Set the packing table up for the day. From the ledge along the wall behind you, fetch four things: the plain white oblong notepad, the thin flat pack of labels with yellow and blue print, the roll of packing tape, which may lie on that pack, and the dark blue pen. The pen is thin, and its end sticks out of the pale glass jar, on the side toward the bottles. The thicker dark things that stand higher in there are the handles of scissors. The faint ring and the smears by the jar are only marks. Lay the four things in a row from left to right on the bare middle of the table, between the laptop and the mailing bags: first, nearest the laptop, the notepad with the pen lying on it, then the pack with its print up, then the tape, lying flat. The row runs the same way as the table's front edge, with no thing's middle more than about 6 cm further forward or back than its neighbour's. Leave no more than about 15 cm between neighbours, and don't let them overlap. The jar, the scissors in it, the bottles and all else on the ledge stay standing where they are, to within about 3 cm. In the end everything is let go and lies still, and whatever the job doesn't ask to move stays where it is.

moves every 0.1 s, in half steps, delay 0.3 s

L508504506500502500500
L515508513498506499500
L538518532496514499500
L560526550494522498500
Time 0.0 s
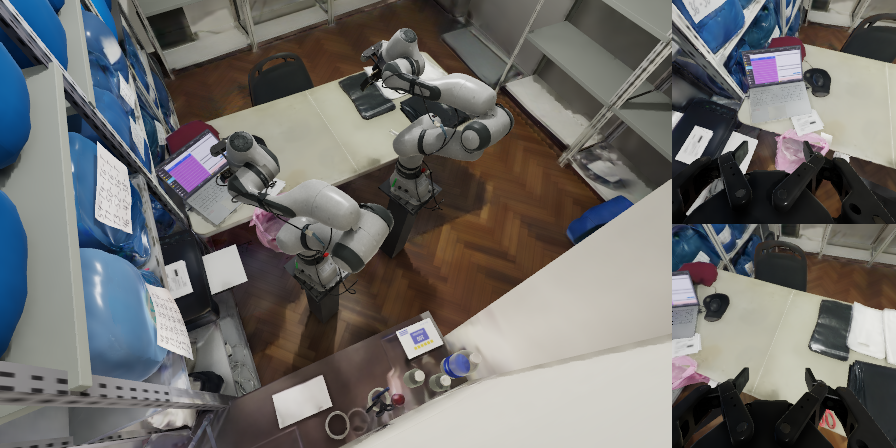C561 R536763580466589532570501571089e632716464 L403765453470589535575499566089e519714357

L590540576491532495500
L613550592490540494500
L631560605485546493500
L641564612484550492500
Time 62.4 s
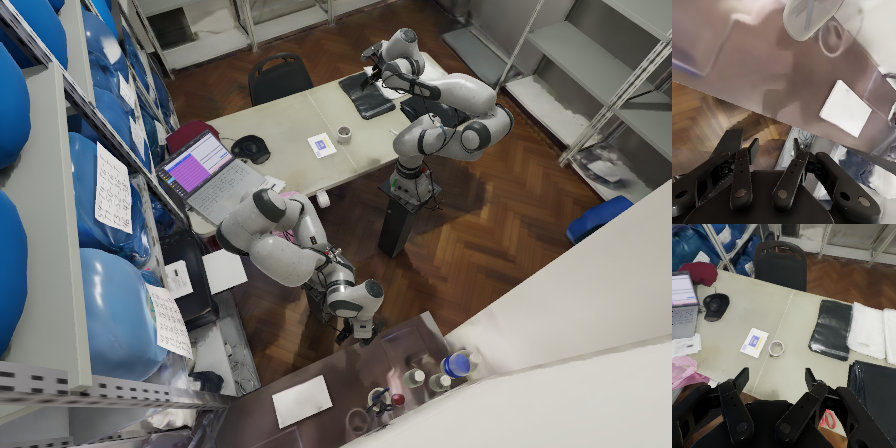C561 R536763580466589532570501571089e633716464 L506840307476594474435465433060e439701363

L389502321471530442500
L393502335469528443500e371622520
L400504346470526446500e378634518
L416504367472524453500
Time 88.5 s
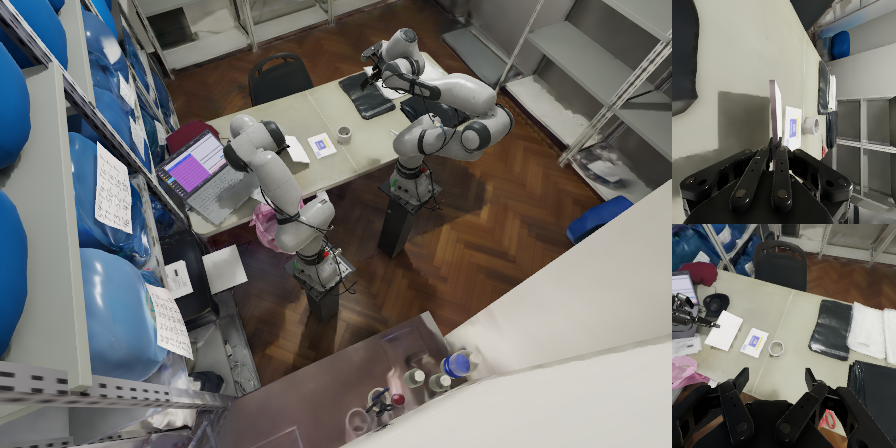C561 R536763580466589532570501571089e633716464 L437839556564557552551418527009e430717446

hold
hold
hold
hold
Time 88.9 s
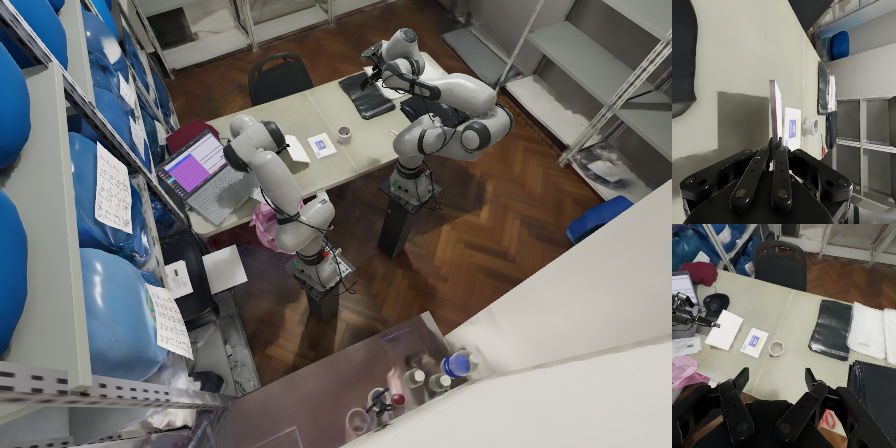C561 R536763580466589532570501571089e633716464 L437839557564556552551418526009e430717446

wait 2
L500504497
L500510497
L500520497
L503530497
L503538497
L501542498
L500538500
L497534503
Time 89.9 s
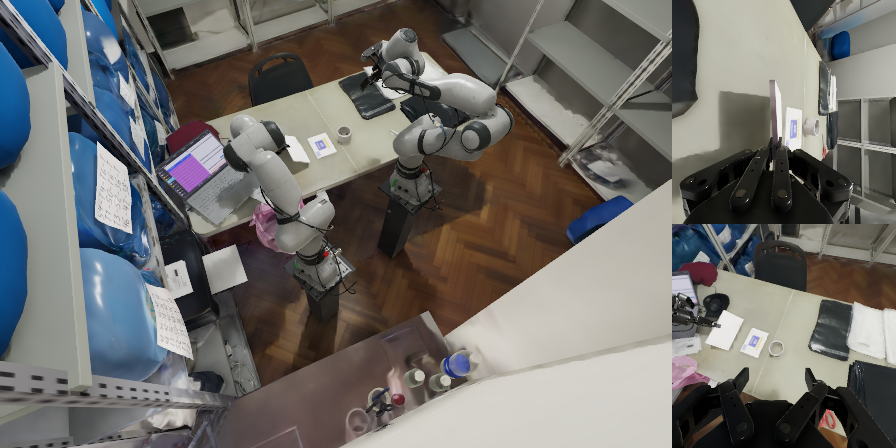C561 R536763580466589532570501571089e633716464 L437840557563557552551418527009e430717446

L498524506
L495516509
L495510509
L495508509
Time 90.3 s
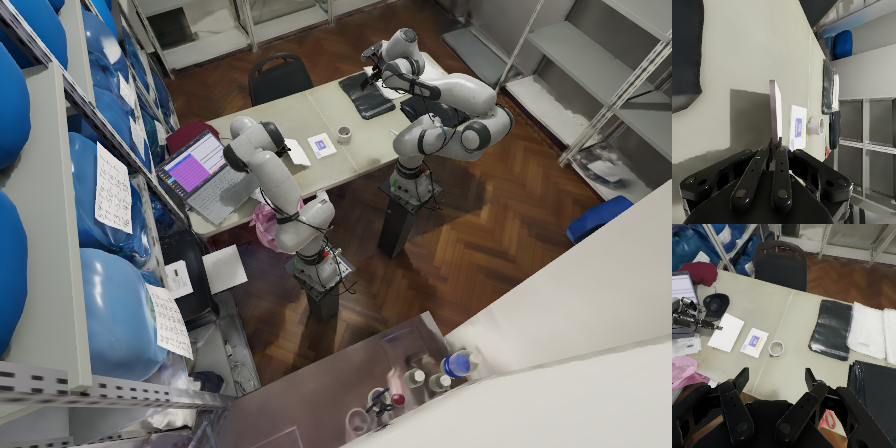C561 R536763580466589532570501571089e633716464 L437844556563557552551419528009e429719447

L494514508500502503514
L492520506499502507512
L492528504497502510527
L490532499494502513519
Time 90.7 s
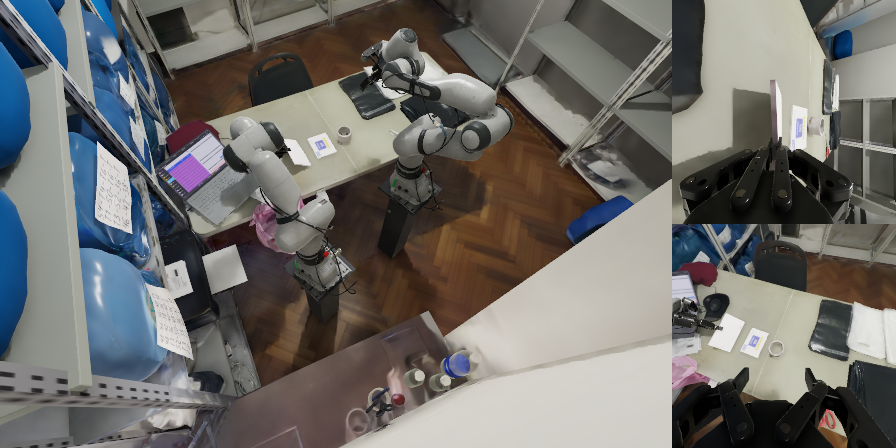C561 R536763580466589532570501571089e633716464 L437845556563557552551419528009e429720448

L490536497492502516519
L488538493490502518512
L479534485489504517500
L471530478489504517500
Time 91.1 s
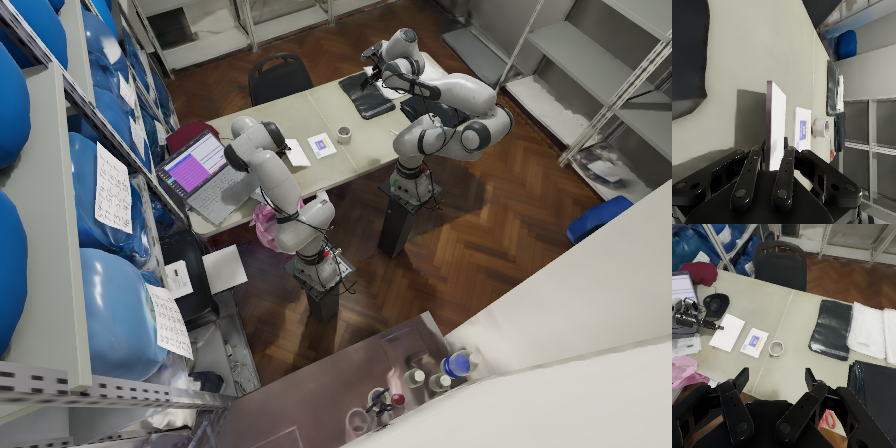C561 R536763580466589532570501571089e633716464 L436847557560561552554421529032e430720449

L459524471488504514500
L452516467487502513500
L450482466489502509500
L452450467491502508500
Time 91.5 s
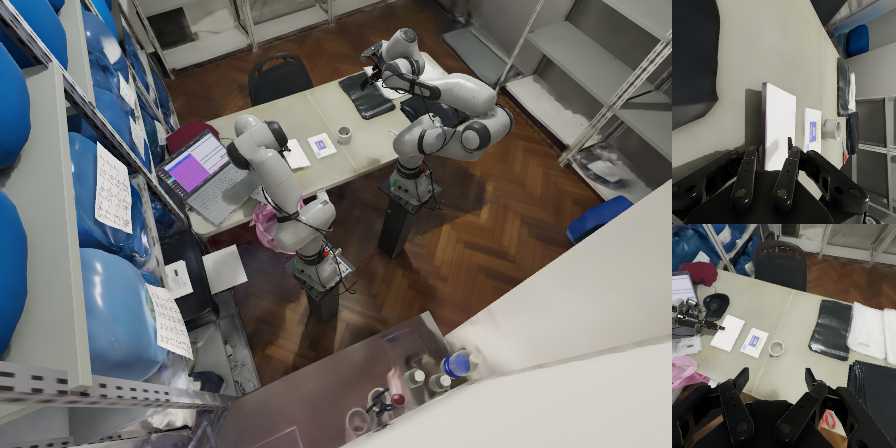C561 R536763580466589532570501571089e633716464 L434851556555567550561427531040e431720450

L460424469492502504500
L473412467492502501500
L485428462493502499500
L495448459491502498500
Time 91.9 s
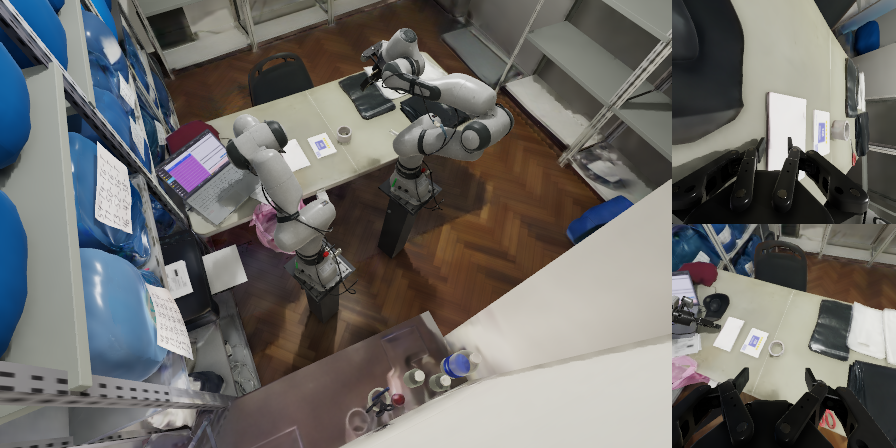C561 R536763580466589532570501571089e633716464 L426850554551571548565431532040e432719449

L503474459491504498500
L506490461491504495500
L508500465491504495500
L507502467491502495500
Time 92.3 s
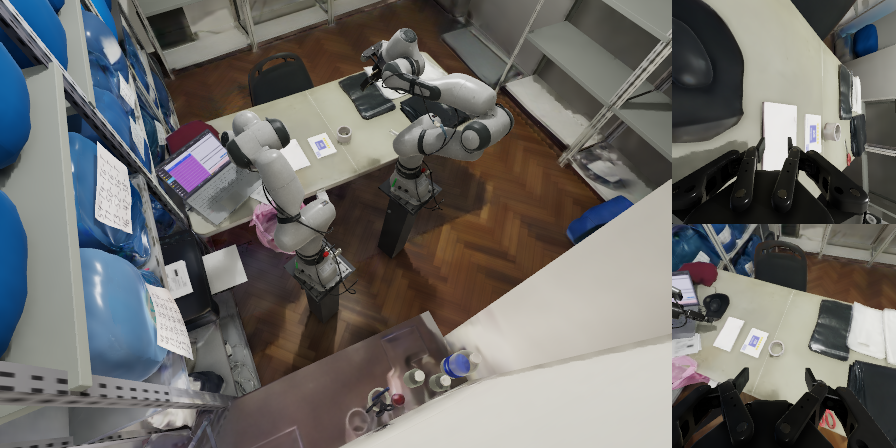C561 R536763580466589532570501571089e633716464 L422839554550571549566432532040e434713445

L504502470493502496500
L504500470493502496500
L503498474494502498500
L501496483
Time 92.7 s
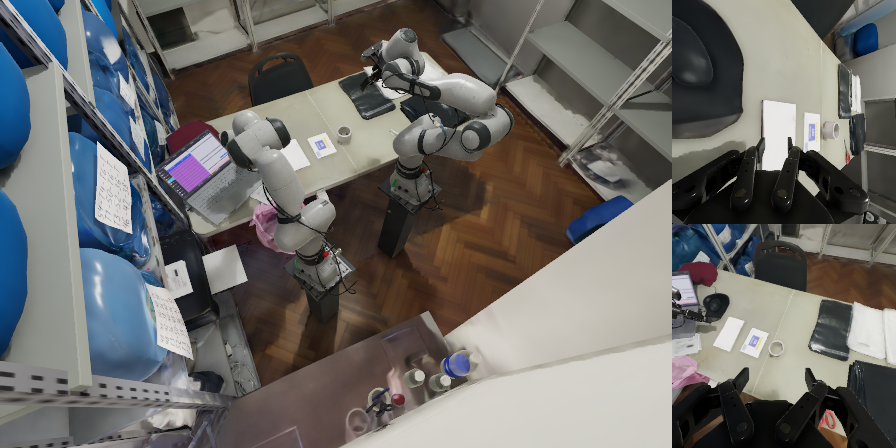C561 R536763580466589532570501571089e633716464 L422838553550571549566432532040e435712445

L502496491
L503498497
hold
hold
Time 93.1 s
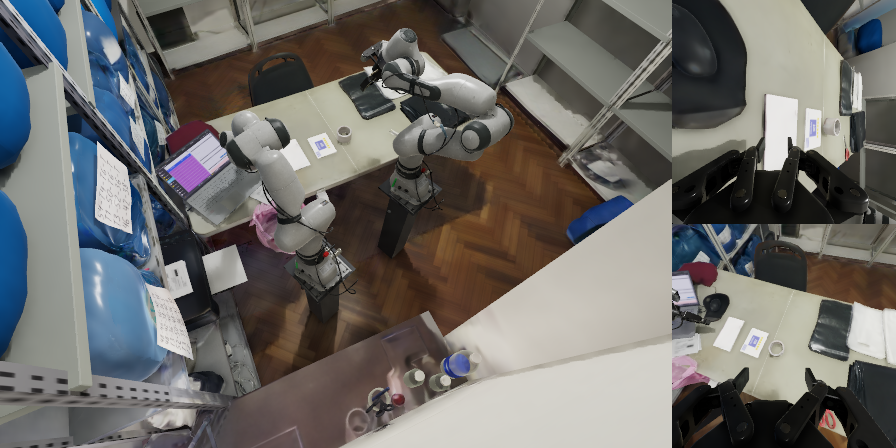C561 R536763580466589532570501571089e633716464 L423838549552572546565432534040e435711443

L500502503
L499502504
L499502504
L499502504
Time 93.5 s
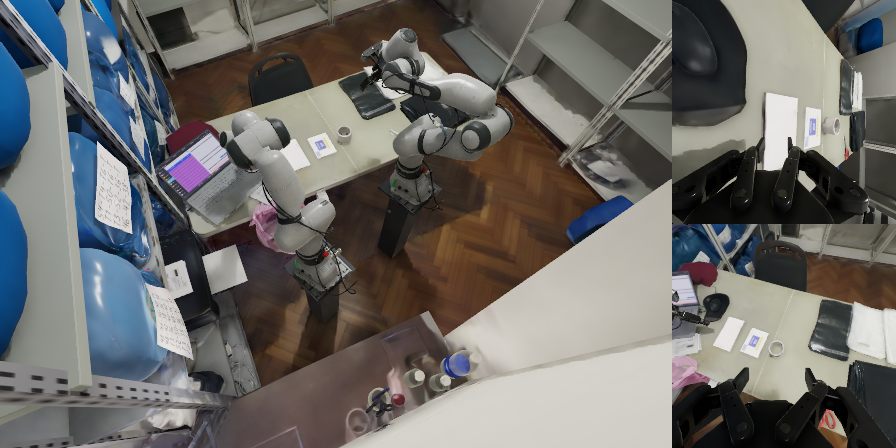C561 R536763580466589532570501571089e633716464 L423838549552572546565432534040e435711443

L499502504
L499502504
L499502504
L508500496500504500500
L515500489499508502500
L540498465496516502500
L559496442494524500500
L589492410492536501500
L609486385490544502500
L623482366491552505500
L633480353491556505500
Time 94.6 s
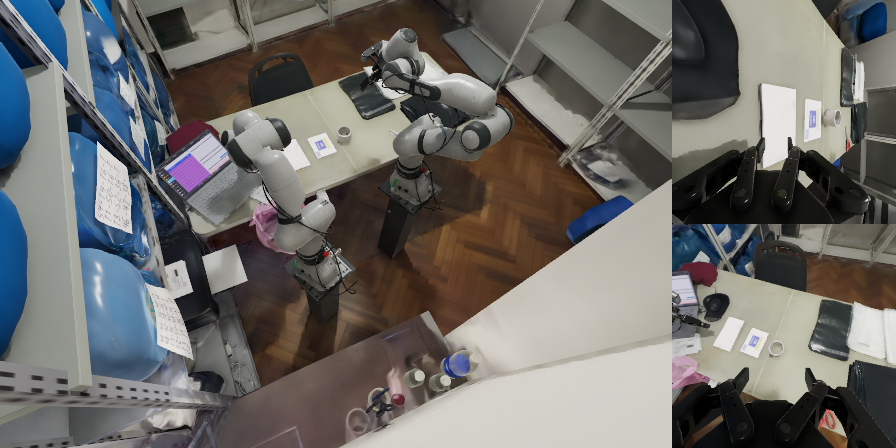C561 R536763580466589532570501571089e633716464 L428839545555573540567433531040e437709442

L637478349491558505500
L637476346492558504500
L634476343492560504500
L632478342492560504500
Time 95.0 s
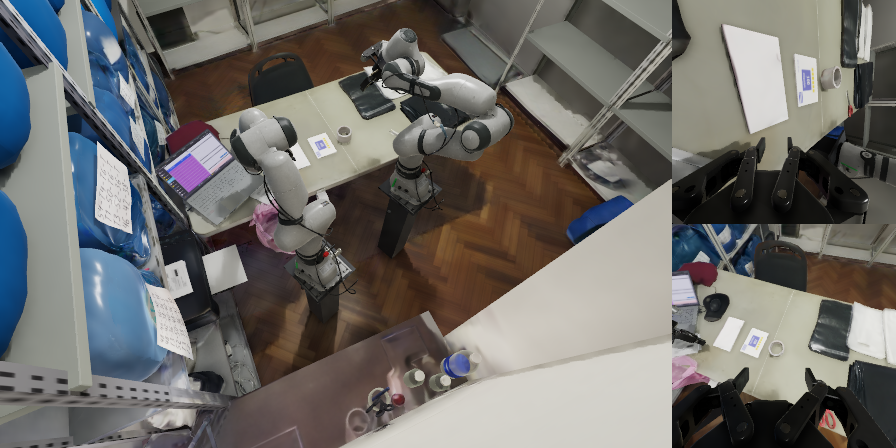C561 R536763580466589532570501571089e633716464 L446838527563576519574435517040e443703438

L629478342492560504500
L628478344493562502500
L625478344493562502500
L623478344493562502500
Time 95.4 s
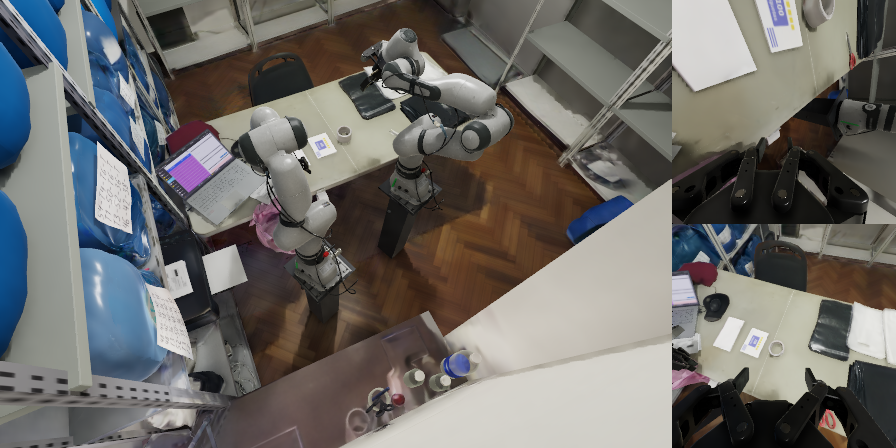C561 R536763580466589532570501571089e633716464 L467836506565576495576435500040e452697433

L620478345493562502500
L617478345494564500500
L613478344494564500500
L610478344494566500500
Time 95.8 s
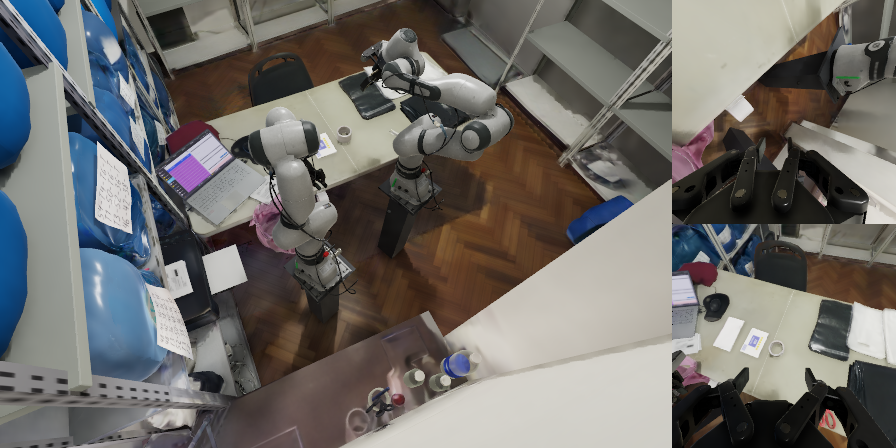C561 R536763580466589532570501571089e633716464 L487834483559575470573435481040e462692427

L605478343496566502500
L601478342496566502500
L599478341497566500500
L598478342497564497500
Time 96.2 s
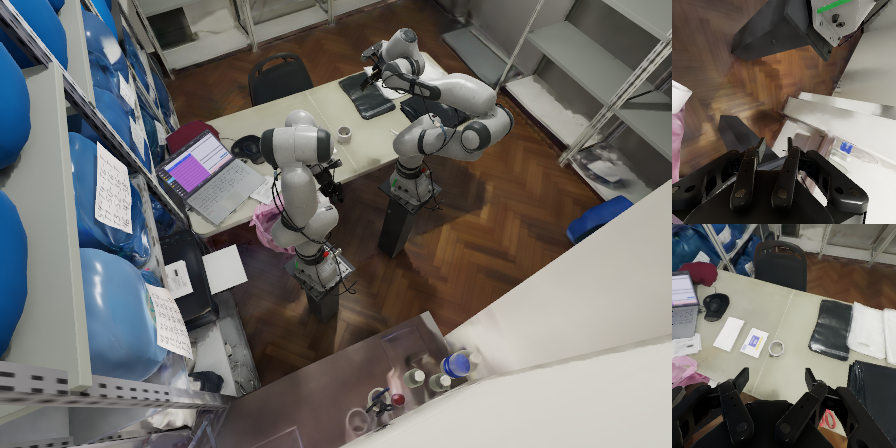C561 R536763580466589532570501571089e633716464 L506832460546572448564433464040e472689420

L597478341498560496500
L595478340500560494500
L588480336501558493500
L582480334501556490500
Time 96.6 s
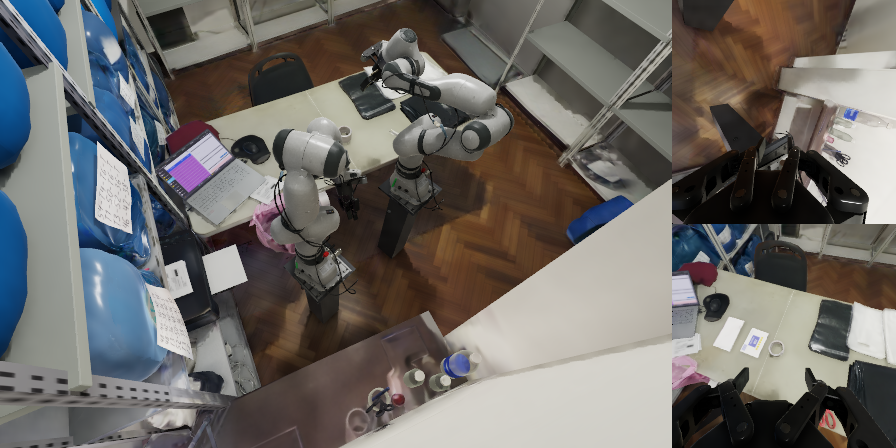C561 R536763580466589532570501571089e633716464 L522829436524569432551431448040e481688411

L573482329503554487500
L566484328504550485500
L558488324507548482500
L553490325508546481500
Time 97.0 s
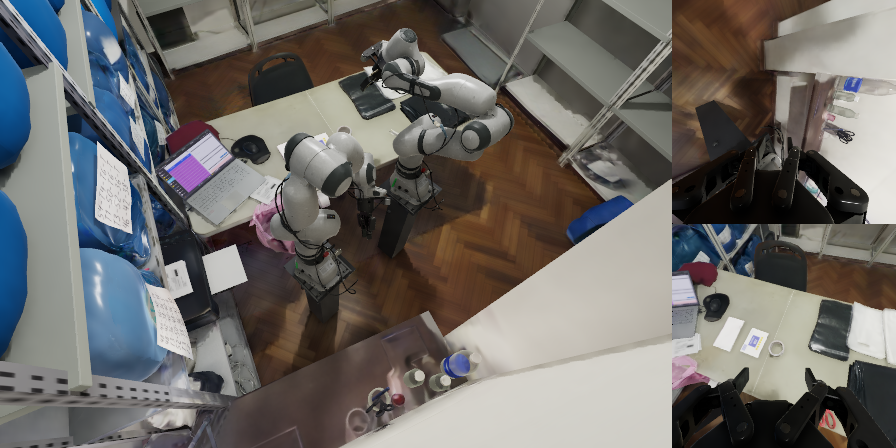C561 R536763580466589532570501571089e633716464 L536827410504567426533429437040e487687400

L544492323509542476500
L538494323509540474500
L531494323510536469500
L528498323511532465500
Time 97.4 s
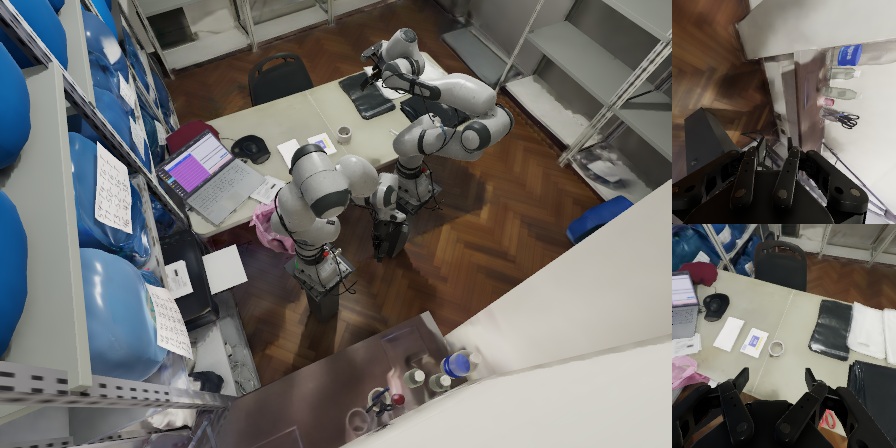C561 R536763580466589532570501571089e633716464 L545825383489568428513429431040e487688386

L523500323512528458500
L520502324512524455500
L510500326511522449500
L503500328511518447500
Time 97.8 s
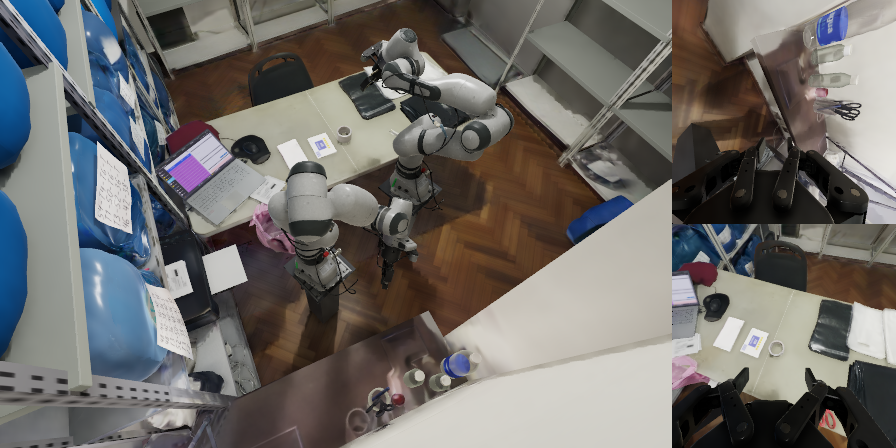C561 R536763580466589532570501571089e633716464 L548823354484571431493430429040e479691371

L495494329509514442500
L488492328509512440500
L481484330507510435500
L478478330504508433500
